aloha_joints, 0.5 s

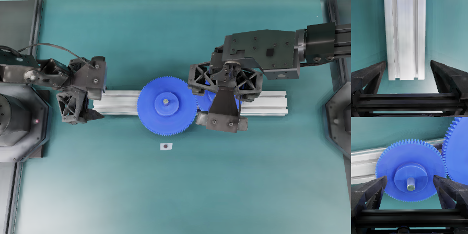R joints -9 13 15 0 63 -91, 62 -87 74, 1 -1 -100, 14 99 -1, 73. L joints 21 -15 62 -24 24 41, 55 215 39, -3 -38 -93, -100 1 3, 73. Camera -140 -4 682, 23 4 -97, 0 -100 -4
[0.362, -0.262, 1.083, -0.421, 0.418, 0.722, 0.99, -0.157, 0.233, 0.257, 0.004, 1.102, -1.590, 0.99]

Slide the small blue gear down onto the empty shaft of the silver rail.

[0.387, -0.596, 0.939, -0.232, 0.864, 0.517, 1.00, -0.161, 0.040, 0.226, 0.007, 1.309, -1.593, 1.00]
